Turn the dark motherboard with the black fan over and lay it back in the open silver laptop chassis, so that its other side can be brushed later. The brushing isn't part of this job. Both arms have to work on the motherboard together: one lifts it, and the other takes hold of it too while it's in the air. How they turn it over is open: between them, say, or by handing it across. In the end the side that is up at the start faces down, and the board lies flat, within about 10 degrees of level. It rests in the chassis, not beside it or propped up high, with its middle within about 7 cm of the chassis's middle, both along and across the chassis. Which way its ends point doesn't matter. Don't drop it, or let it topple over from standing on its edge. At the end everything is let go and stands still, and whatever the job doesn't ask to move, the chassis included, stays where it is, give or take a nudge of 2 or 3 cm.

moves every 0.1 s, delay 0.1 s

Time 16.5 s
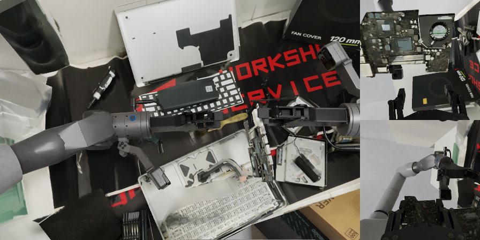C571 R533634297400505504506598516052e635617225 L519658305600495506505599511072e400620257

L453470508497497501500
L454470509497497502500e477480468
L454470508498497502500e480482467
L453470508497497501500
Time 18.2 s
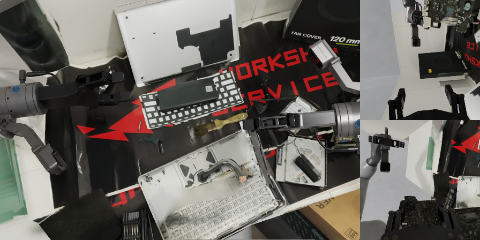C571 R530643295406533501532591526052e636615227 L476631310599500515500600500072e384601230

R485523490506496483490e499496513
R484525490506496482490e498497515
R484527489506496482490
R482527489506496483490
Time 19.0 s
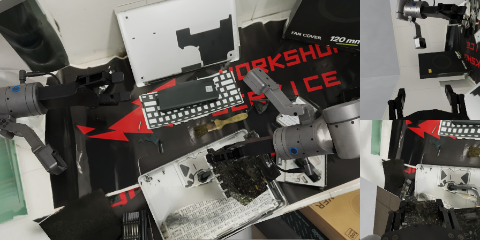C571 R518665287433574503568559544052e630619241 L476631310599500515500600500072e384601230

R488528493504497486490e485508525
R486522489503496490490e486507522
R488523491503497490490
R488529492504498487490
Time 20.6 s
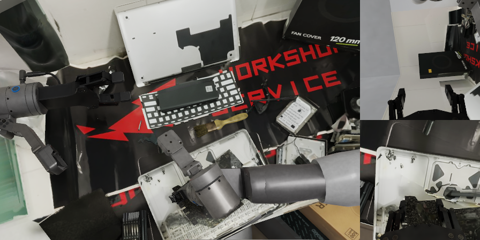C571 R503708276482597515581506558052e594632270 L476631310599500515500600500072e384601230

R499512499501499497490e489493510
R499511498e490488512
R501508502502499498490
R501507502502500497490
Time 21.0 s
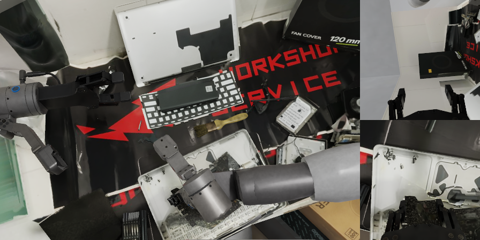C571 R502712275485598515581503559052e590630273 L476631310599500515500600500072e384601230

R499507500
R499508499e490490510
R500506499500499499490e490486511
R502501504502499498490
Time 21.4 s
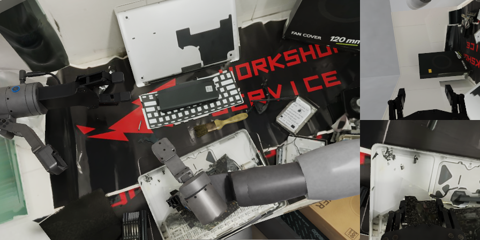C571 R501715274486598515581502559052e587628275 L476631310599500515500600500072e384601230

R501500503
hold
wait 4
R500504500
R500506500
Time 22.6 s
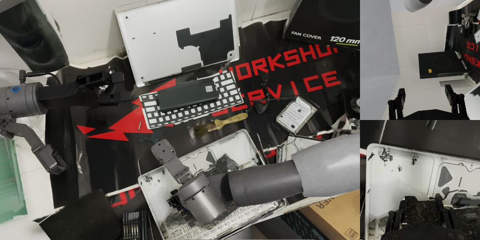C571 R501717274487598517581501559052e585626277 L476631310599500515500600500072e384601230

R500500500
hold
hold
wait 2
R500500501500500500521
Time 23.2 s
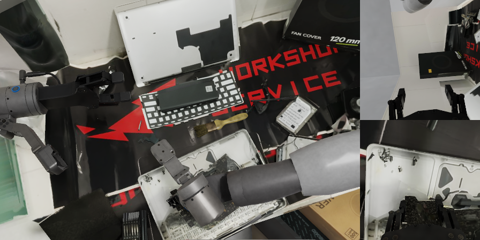C571 R501718275487598517581500559051e584625277 L476631310599500515500600500072e384601230

R500500501500500500521
R500500500500500500518
hold
hold
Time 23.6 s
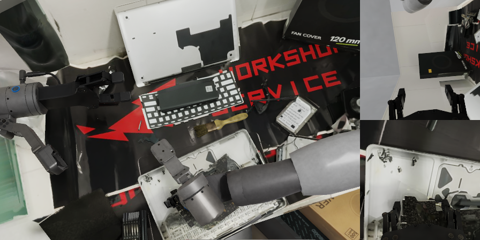C571 R501718275487598517581500559071e584624278 L476631310599500515500600500072e384601230

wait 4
R504483499500499500500
R508466497
R513458504501496501500
R517460508501494501500
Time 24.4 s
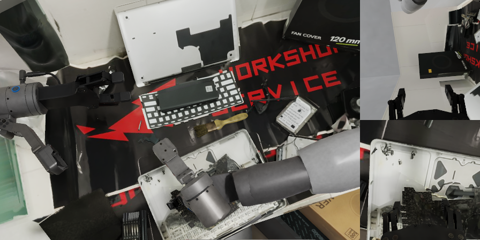C571 R504710273487598516579500561071e588620278 L476631310599500515500600500072e384601230

R523464514501493501500
R525466517501492501500e530460496
R528470521502491500500e531461492
R531473524502490499500
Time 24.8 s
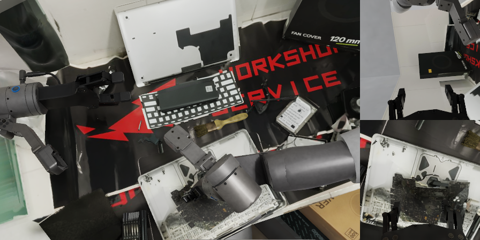C571 R513696278484598514571501570071e599607278 L476631310599500515500600500072e384601230

R520485515501495500500
R506494508
hold
hold
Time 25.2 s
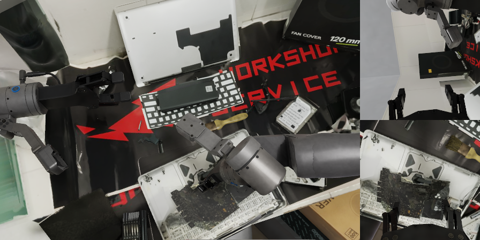C571 R519691283484598514566500575071e606601275 L476631310599500515500600500072e384601230

hold
hold
hold
hold
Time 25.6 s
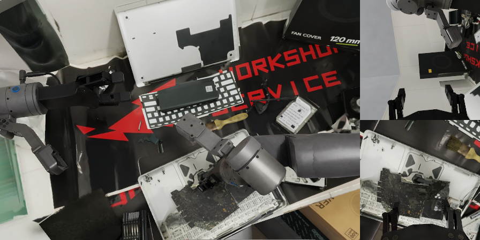C571 R519691283484598514566500575071e606601275 L476631310599500515500600500072e384601230

hold
hold
hold
hold
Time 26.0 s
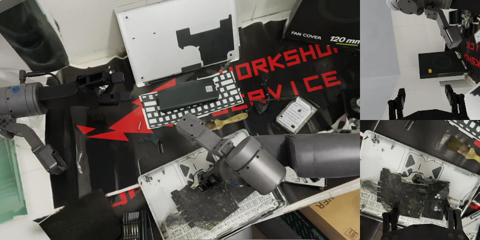C571 R519691283484598514566500575071e606600275 L476631310599500515500600500072e384601230

hold
hold
hold
hold
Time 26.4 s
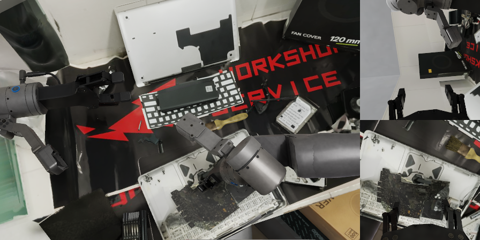C571 R519691283484598514566500575071e606600275 L476631310599500515500600500072e384601230

done
